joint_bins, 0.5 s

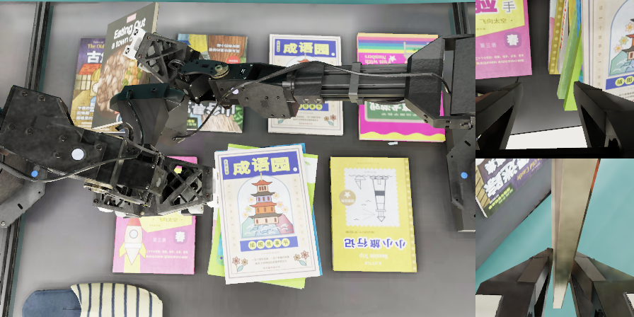R joints -10 37 -14 -65 26 -32, 187 174 145, 51 69 -52, 3 59 81, 8. L joints -12 -3 14 2 69 -105, -75 96 205, 0 -17 -98, 3 -98 17, 39. Camera -169 0 809, 25 2 -97, 2 -100 -2

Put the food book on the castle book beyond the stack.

126 164 86 135 121 119 0 127 120 138 128 125 126 160
